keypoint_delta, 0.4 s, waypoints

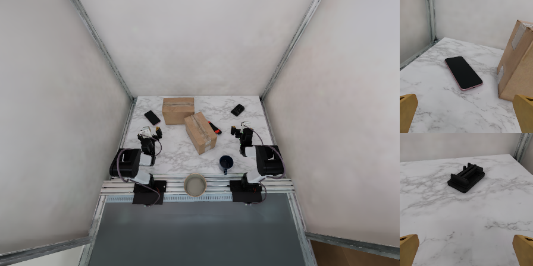R 309 897 549, 9 39 92, 99 2 -11, 93. L -336 863 509, -22 15 97, 96 -13 24, 93. Camera 984, 1 87 49, 100 -1 0

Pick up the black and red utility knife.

R484499506486537472475527497
